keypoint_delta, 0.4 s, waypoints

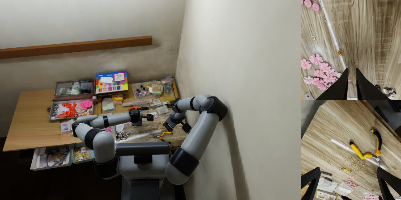R 143 1072 488, 0 100 -2, -69 -1 -73, 89. L -91 1159 537, 1 100 -1, 3 -1 -100, 12. Camera 1191, 0 84 54, 100 0 0

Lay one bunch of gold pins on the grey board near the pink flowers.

L505512497499500508499499499
